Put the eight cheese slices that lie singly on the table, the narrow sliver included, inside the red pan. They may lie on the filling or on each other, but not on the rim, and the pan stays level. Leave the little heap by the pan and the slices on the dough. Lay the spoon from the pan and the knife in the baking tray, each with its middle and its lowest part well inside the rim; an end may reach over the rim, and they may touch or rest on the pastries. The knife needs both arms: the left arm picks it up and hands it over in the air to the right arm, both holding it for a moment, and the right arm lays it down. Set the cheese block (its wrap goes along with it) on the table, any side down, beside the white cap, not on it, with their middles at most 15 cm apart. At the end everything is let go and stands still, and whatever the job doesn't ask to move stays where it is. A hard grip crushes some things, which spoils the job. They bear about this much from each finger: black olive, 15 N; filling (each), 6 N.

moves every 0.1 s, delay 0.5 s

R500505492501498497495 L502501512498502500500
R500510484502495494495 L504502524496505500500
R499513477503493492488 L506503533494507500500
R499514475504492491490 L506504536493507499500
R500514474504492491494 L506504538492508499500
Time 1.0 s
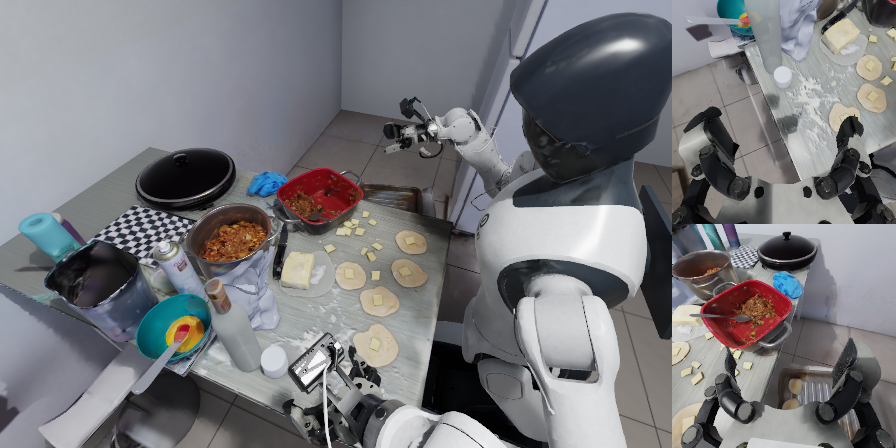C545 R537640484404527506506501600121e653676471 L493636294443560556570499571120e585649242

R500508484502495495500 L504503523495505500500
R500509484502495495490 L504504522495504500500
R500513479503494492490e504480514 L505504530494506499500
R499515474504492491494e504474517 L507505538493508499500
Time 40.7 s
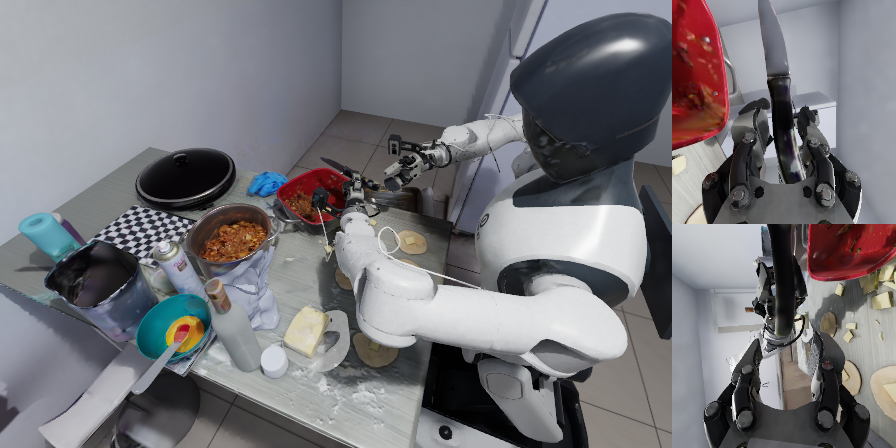C545 R536644436411520458514598517059e667626487 L513646444501492600515401492031e523610315

R494501497500500500495
R494501497501500500495
R494501498
R494500497
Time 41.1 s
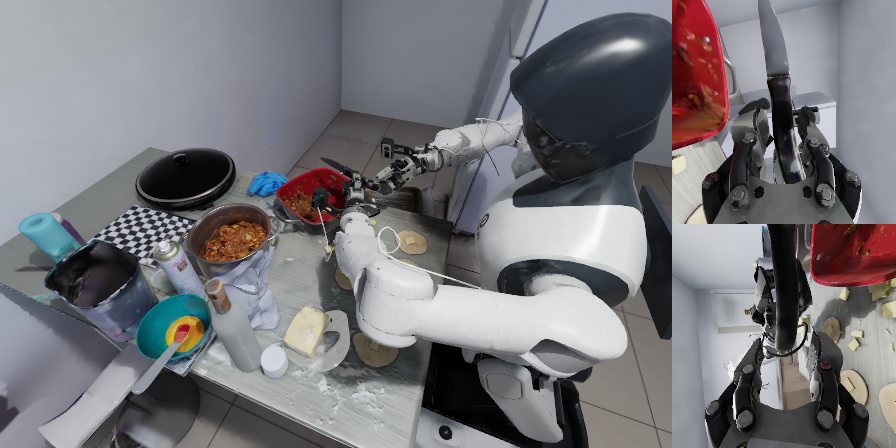C545 R530645433411519458513598517055e659631490 L513646444501492600515401492031e523610315

R494500498
R496500498
R498500500500500500460
R500500500500500500460
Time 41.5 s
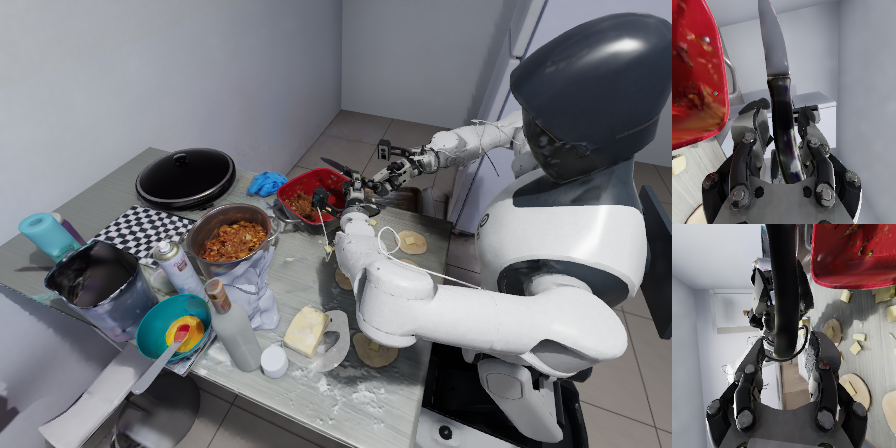C545 R527646432411520458513598517051e656633491 L513646444501492600515401492031e523610315

R500500500500500500461
R500500500500500500469
R500500500500500500469
R500500500500500500469
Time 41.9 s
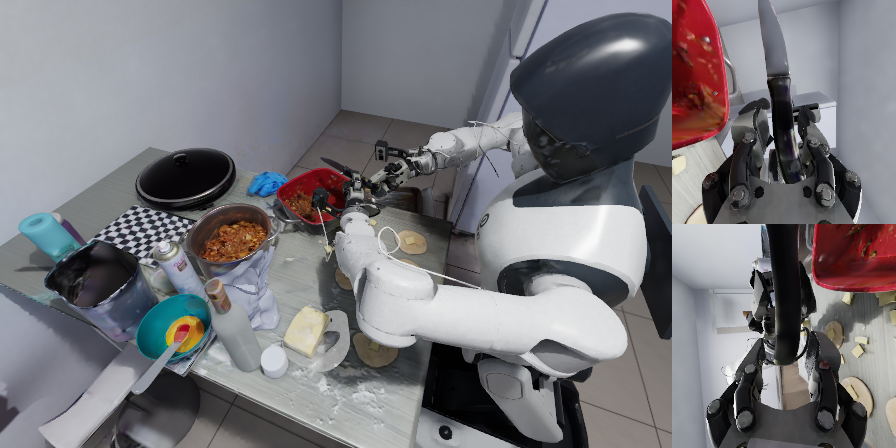C545 R526646431411520458513598517045e653635491 L513646444501492600515401492031e523610315

hold
hold
hold
hold
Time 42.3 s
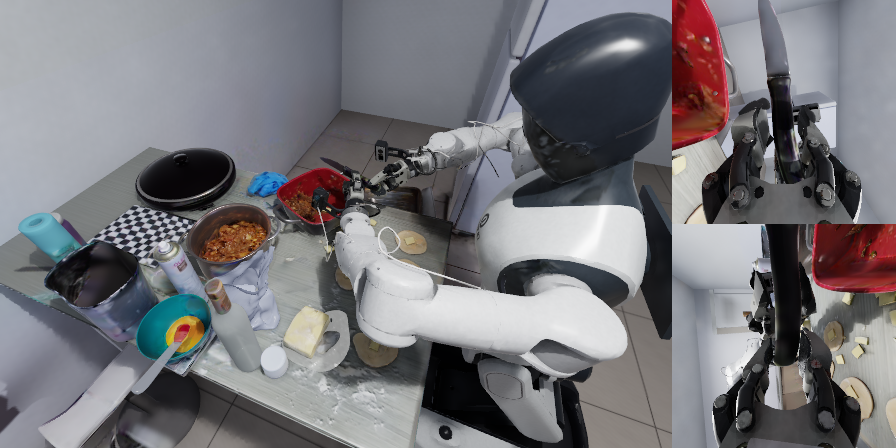C545 R525646431411520458513598517031e653635491 L513646444501492600515401492031e523610314

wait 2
L500500500500500500531
L500500500500500500531
L500501490497501502526
L500502480494502504507
R504503511502499498490 L496504471490502508500
R507506521505499497490 L495507466488503510500
R504504521504501498490 L495503477492502506500
R506504522505500497490 L496502487494501505500
R509507529507498495490 L498504490492502507500
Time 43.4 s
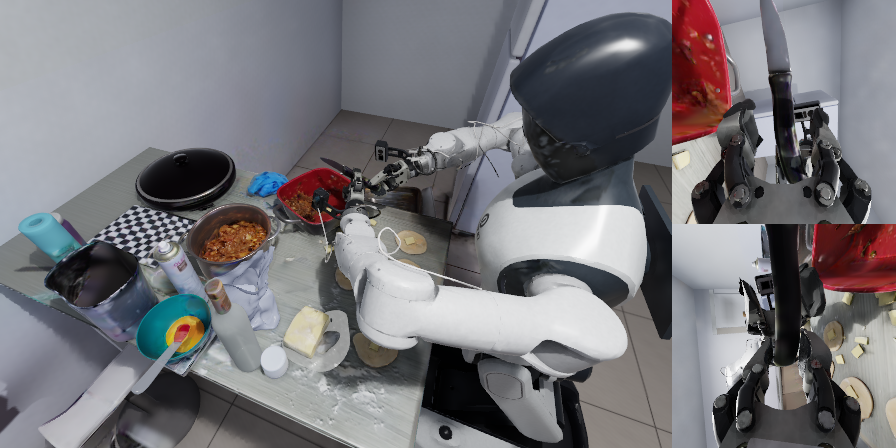C545 R525646431411520458513598517031e654634491 L514647442502495600516402494060e523609312

R509507538508499495490 L496504489491502508500
R506504525505500497490 L497500493495502505500
R506504524505500497490 L497501494495502504500
R509507529507499496490 L495505492492502506500
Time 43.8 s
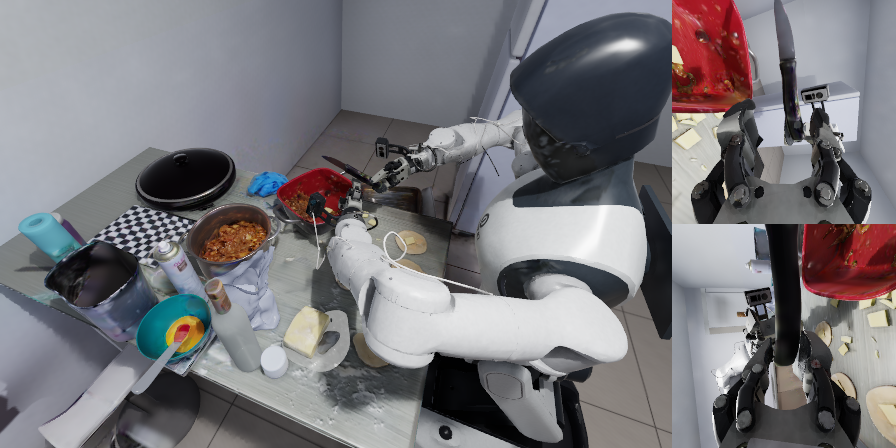C545 R528649437413525458517596522031e657632490 L512649432505508600526404507060e525601304

R510508538508500495490 L493504490491502508500
R507505526505500496490 L495501493494501505500
R506504526505500497490 L495502494495501505500
R509507530507498496490 L494505492493502507500
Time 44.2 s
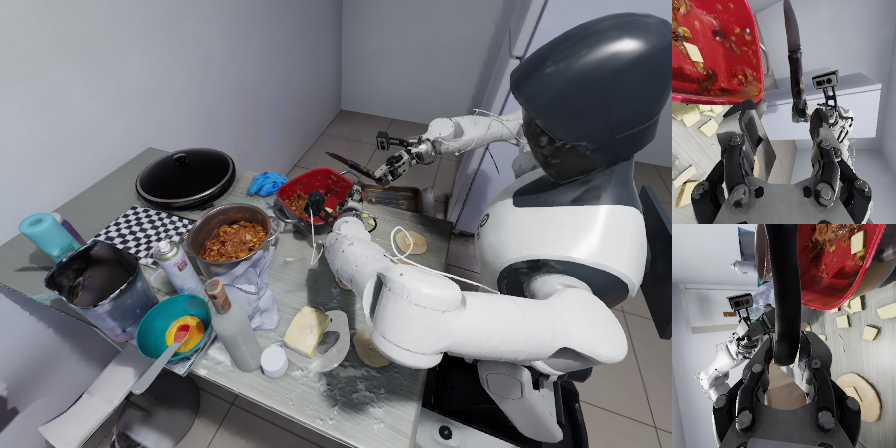C545 R531652447416534458522592531031e662629489 L512651428508519598534407515060e527597302

R511508537508499495490 L493505491491502508500
R507504526505500496490 L496502494494501505500
R507505525505500496490 L496502494494502505500
R510508529507499496490 L495506492492502506500
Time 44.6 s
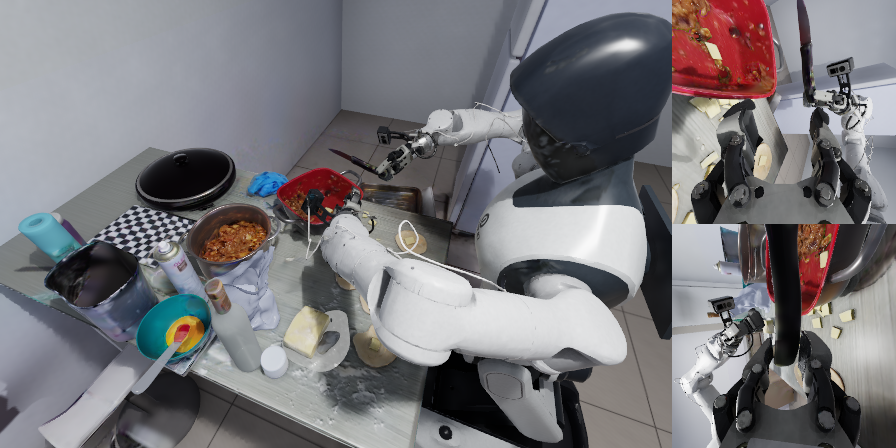C545 R535655458419543460527588540031e664627488 L510653425508530595542412524060e528593302

R512509535507499495490 L493505491491502508500
R508506524505499496490 L496503494494502505500
R508507523505500497490 L495503494494502505500
R512511525506498495490 L494506492492502507500
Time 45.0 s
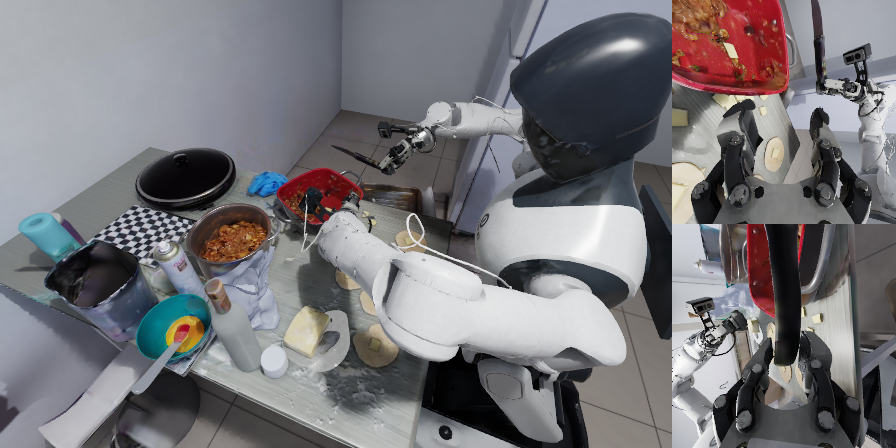C545 R539658470423552463532582549031e665627488 L508655422508540591550419531060e530589302

R515513533508499494490 L493505491492502508500
R509507523505500497490 L496502494494501505500
R511509521505499497490 L495503494494501505500
R516513526507498495490 L495505492492502506500
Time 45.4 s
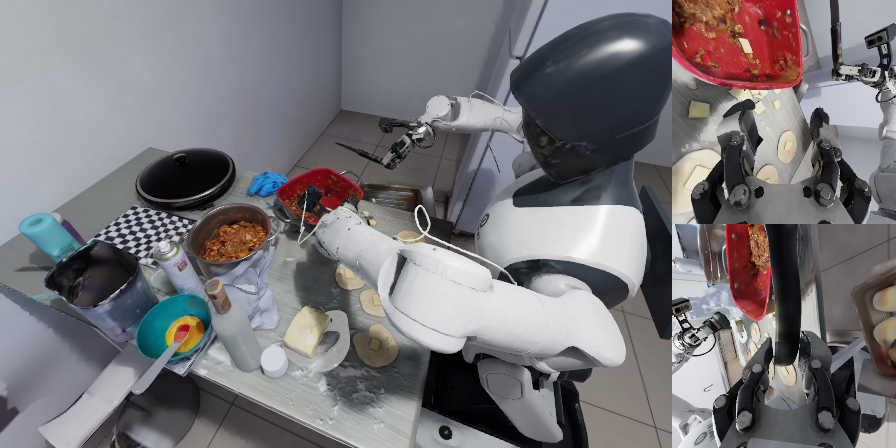C545 R543661481427560466535575556031e665626488 L507657419507550586557427538060e532586303

R518515531508499494490 L494505491491502507500
R511509520505500496490 L495502494494502505500
R512510519505500496490 L495503494494502505500e502497501
R517514524507498495490 L494505492492502507500
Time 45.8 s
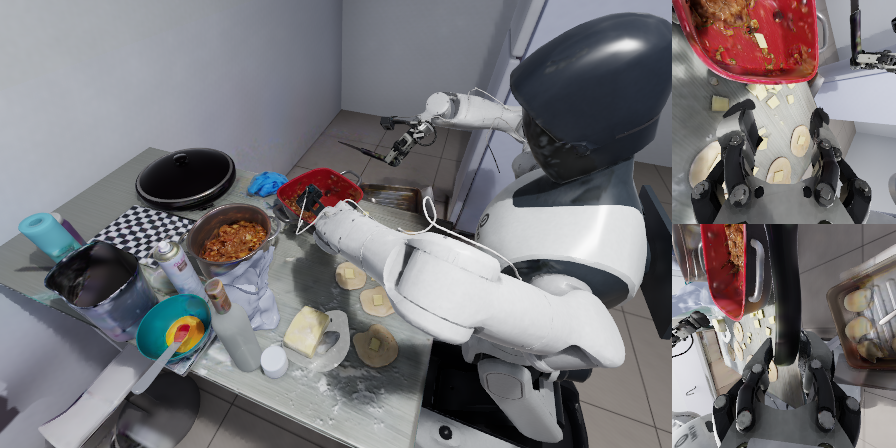C545 R547666491432567470538567564031e665626488 L505659416505559580564436543060e534583305

R520518529507498494490 L495504493492502508500
R514512519504500496490 L496502496495502505500
R514513517505500496490 L497504495494502505500
R518517521507498495490 L496506493492502507500
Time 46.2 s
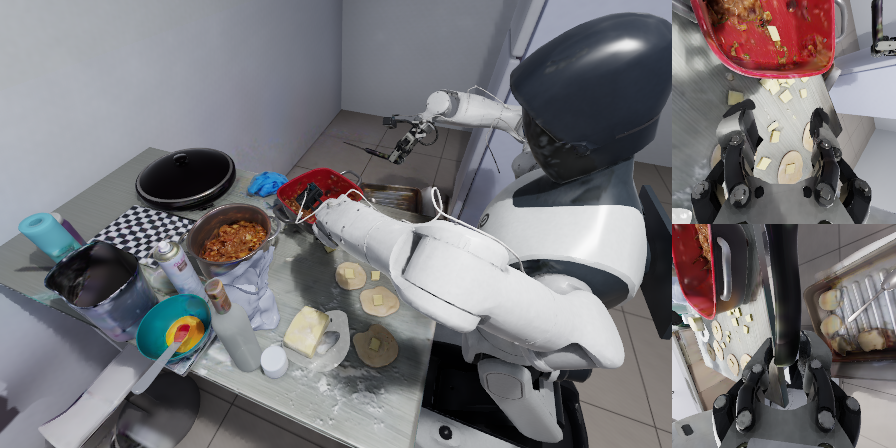C545 R553671500437574476541558571031e665626488 L503661413502568573570446547060e535580307

R523520525507499494490 L496507493491502507500
R516514517505500496490e502493499 L497505495494502505500
R516514517505499495490 L497506497494502505496
R520518520506498494490 L496509496492502506500
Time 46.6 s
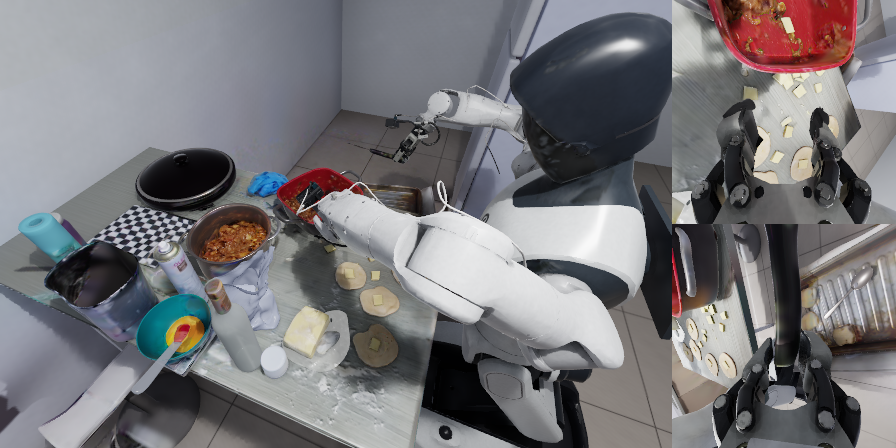C545 R559676509443580481542549576031e665626488 L501664411498575566575457550060e537578309

R523521523507499494490 L497511496491502507500
R516514516505500496490 L498507497494502505500
R516514516505500496490 L499508499494502505494
R520517520507498495490 L498512499492502507494
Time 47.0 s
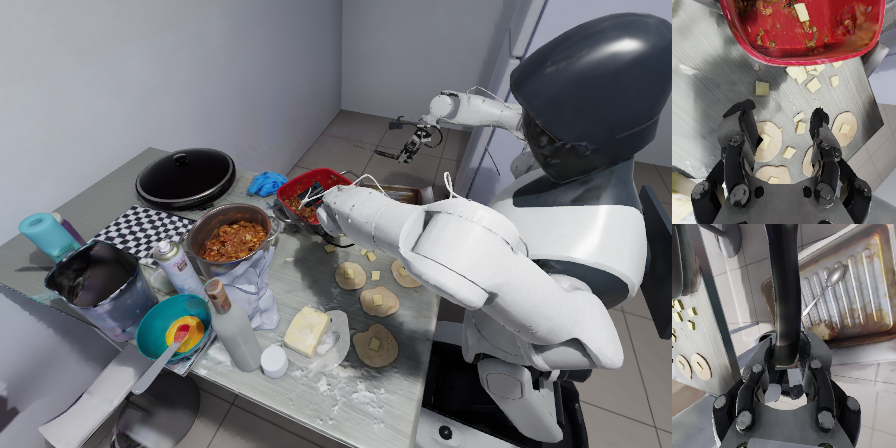C545 R566683517448585487543538582031e666625487 L500666408494581558580469552060e539576312

R525521523507499494490 L499514500491503508500
R516514516505500496490 L499509500494502505500
R514517513505499495490 L498511502496501503500
R512520512506498495490 L496515502496501503500e496508510
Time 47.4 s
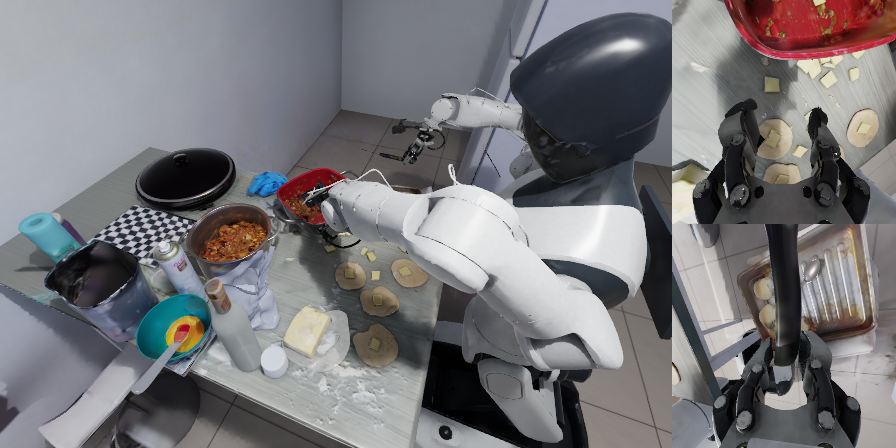C545 R573689524454589494544528585031e667624487 L499670407489586550583481552056e540575318

R512522511505499495490 L498517502496501503500
R510518508504499496490 L500513503497501502500
R508514506503499497490 L500509504
R505512503503499498490 L499509504
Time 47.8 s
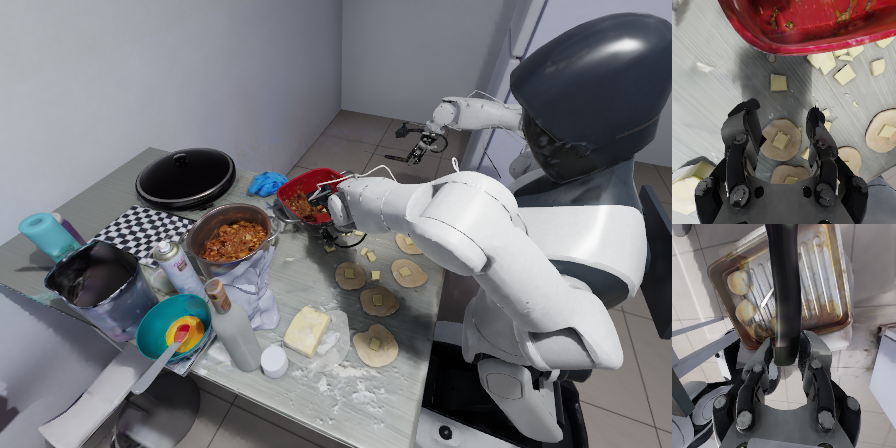C545 R580696532460592502543517588031e667623487 L499675408483589541586493551051e542575324

R502511502503500498490 L498509504
R501510500 L498509503
R500509499501499499490 L498507502
R501507500 L498506501
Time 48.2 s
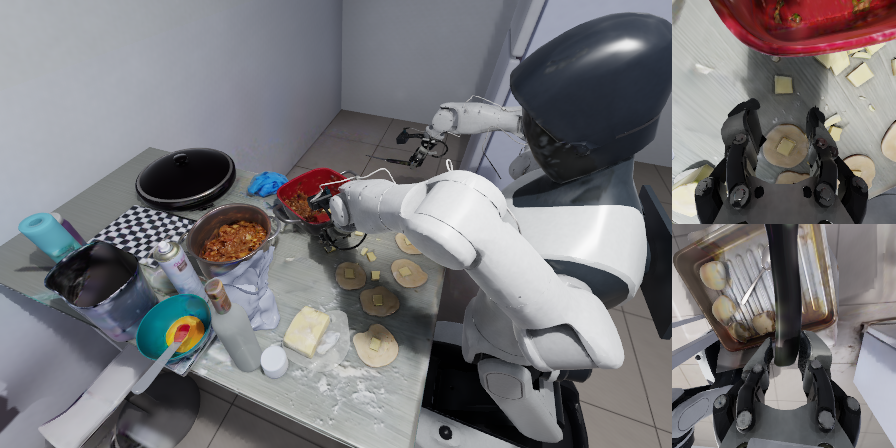C545 R584703536466594508542508590031e666624487 L498680408480591537587498550051e541578328

R501507500501500499490 L498506501
R501506500 L498506501
R501506500501499499490 L499505501
R501506500 L499504501
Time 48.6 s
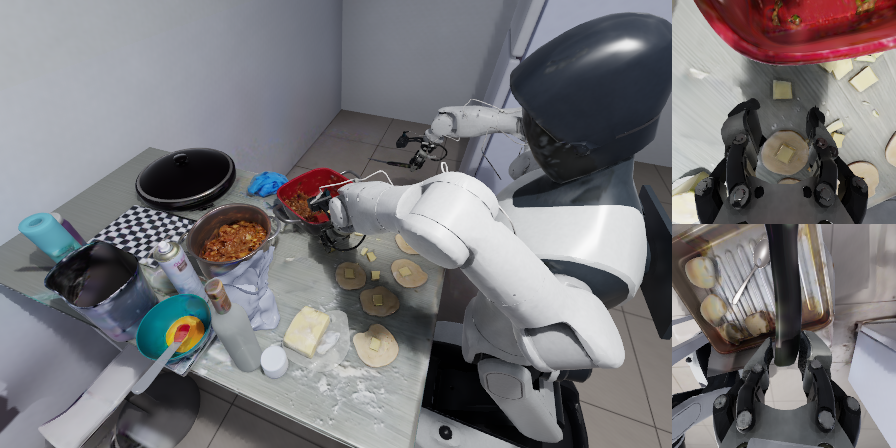C545 R585707537468594511542504591031e666624487 L498683410480591537587498549051e540580330

R500504499 L499503501
R501502499 L499502500
hold
hold
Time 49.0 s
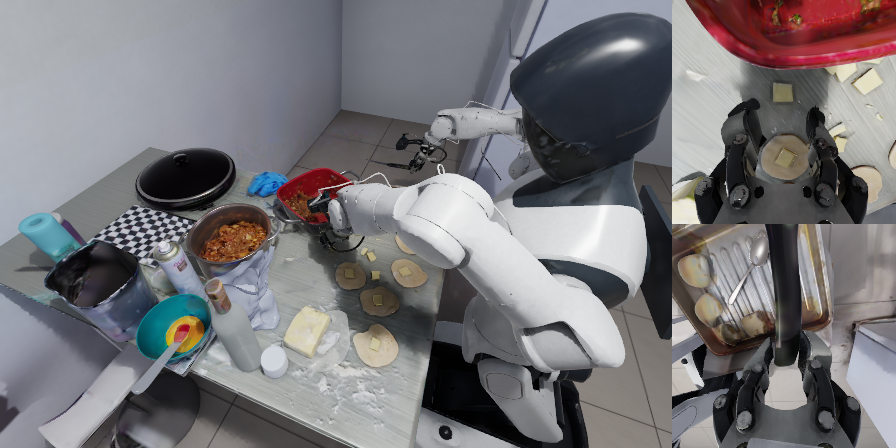C545 R586709538468594512542502591031e666625487 L497685410480591537587498549051e539581331

R500511500 L497508502499501502500
R500522500 L495516505
R501533499 L496519505499501501500
R502537500 L496517504
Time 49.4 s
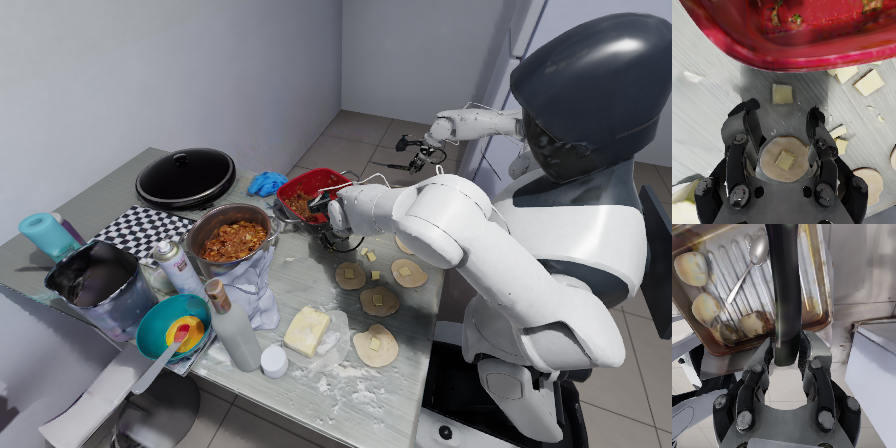C545 R586710538469594512541502591031e665625488 L497686411480591537587498549051e539582331

R502536500 L497514505
R502536500 L498509503
R501537500 L499506502
R502539499 L499504502
R502538499 L500503501500501500460
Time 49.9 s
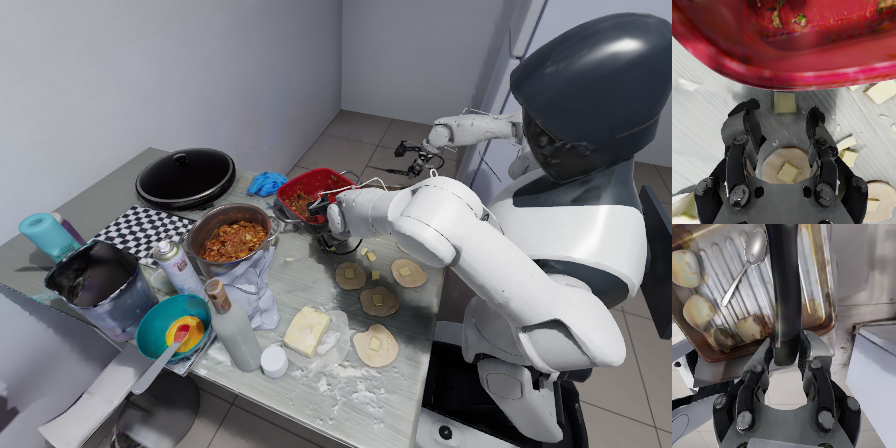C545 R585719538468594513541502591031e663628488 L495692412479591536588501548051e538585334

R502538500 L500502501500501500460
R501534500 L499501500500500500463
R501529500 L500501500500500500474
R501525500 L500501500500500500474
